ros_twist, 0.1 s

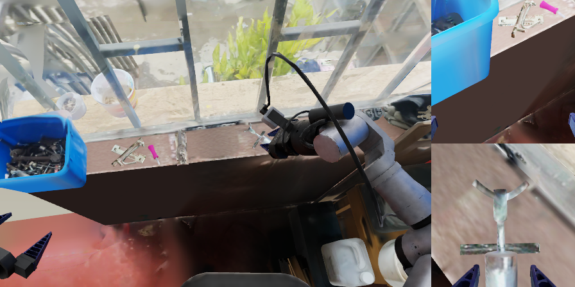R 512 -135 21, 35 51 -79, 82 -57 0, 41. L 244 413 180, 74 -31 -59, -39 -92 -1, 103. Camera 151 0 850, 39 2 -92, 0 -100 -2

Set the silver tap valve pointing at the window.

right_twist: {linear: {x: 0.000, y: 0.000, z: 0.000}, angular: {x: 0.00, y: 0.00, z: 0.00}}
right_gripper: {position: 0.042}
left_twist: {linear: {x: 0.000, y: 0.000, z: 0.000}, angular: {x: 0.00, y: 0.00, z: 0.00}}
left_gripper: {position: 0.103}
